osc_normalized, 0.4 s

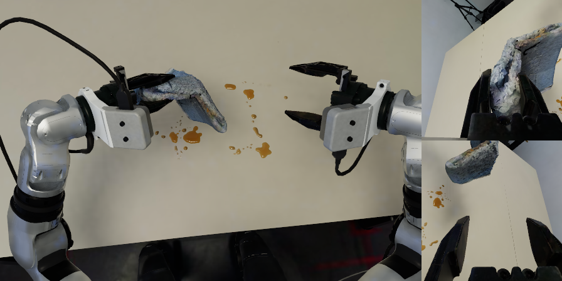R 335 -118 314, 43 80 -42, 76 -7 64, 60. L 356 57 306, 40 -85 -34, -74 -8 -67, 21. Camera 96 14 905, 28 -2 -96, -6 -100 0

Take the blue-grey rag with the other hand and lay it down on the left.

[0.011, -0.307, -0.134, 0.132, 0.047, -0.188, -0.44, 0.011, 0.495, -0.106, -0.283, 0.382, 0.301, 1.00]
